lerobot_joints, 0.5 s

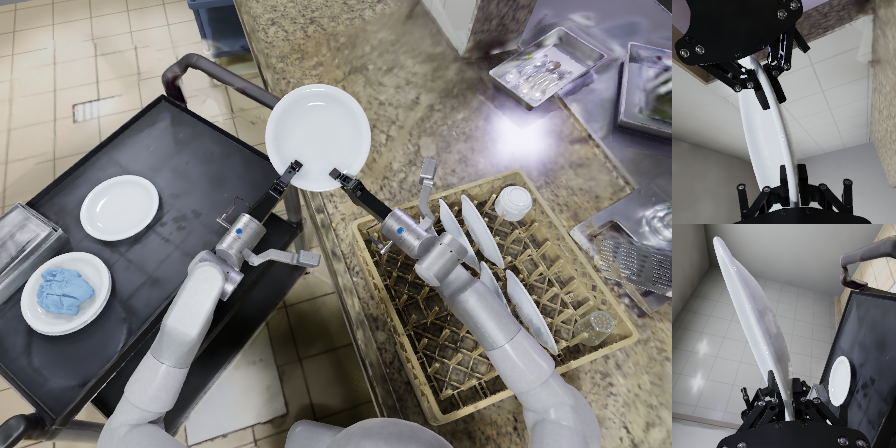R joints 58 15 -54 -82 131 11 -12, 573 162 353, 52 85 6, 26 -9 -96, 7. L joints -17 44 7 -109 57 -8 -14, 572 245 356, 92 -36 15, 25 27 -93, 8. Camera 92 61 1041, 48 10 -87, 21 -98 0
{"right_j1.pos": 57.6, "right_j2.pos": 15.4, "right_j3.pos": -53.6, "right_j4.pos": -82.0, "right_j5.pos": 131.1, "right_j6.pos": 10.8, "right_j7.pos": -12.0, "right_grip.pos": 10, "left_j1.pos": -16.6, "left_j2.pos": 44.2, "left_j3.pos": 6.7, "left_j4.pos": -109.4, "left_j5.pos": 57.4, "left_j6.pos": -8.2, "left_j7.pos": -14.3, "left_grip.pos": 12}

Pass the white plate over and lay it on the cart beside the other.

{"right_j1.pos": 57.8, "right_j2.pos": 15.4, "right_j3.pos": -53.8, "right_j4.pos": -81.6, "right_j5.pos": 131.1, "right_j6.pos": 11.1, "right_j7.pos": -12.0, "right_grip.pos": 66, "left_j1.pos": -16.6, "left_j2.pos": 44.2, "left_j3.pos": 6.8, "left_j4.pos": -109.5, "left_j5.pos": 57.7, "left_j6.pos": -8.0, "left_j7.pos": -13.8, "left_grip.pos": 0}
